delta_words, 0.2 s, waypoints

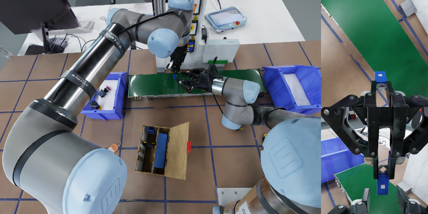R 64 595 427, -76 39 52, 57 0 82, 44. L 41 565 444, 0 100 0, 57 0 82, 18. Camera 814, -5 91 41, 100 6 0

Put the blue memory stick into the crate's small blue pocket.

R right 37 up 20 near 25 tipaway 0 open 1 L tipaway 0 close 12
